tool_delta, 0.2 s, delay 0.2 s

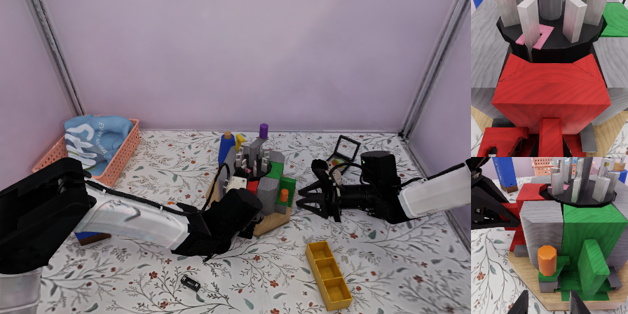R 162 577 517, -91 32 27, 29 0 96, 35. L 10 592 498, 25 51 82, 96 0 -29, 14. Camera 679, 0 65 76, 100 0 0

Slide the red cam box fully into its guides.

R500500500500500500501 L504502511500501500486
